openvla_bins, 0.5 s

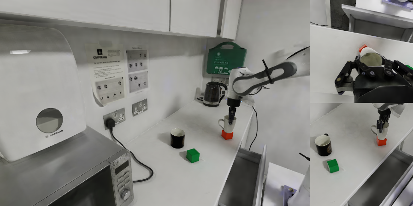R 484 121 962, 3 94 34, -46 32 -83, 71. Camera 585, -1 -93 -35

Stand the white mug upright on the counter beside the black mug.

128 128 128 127 128 128 90
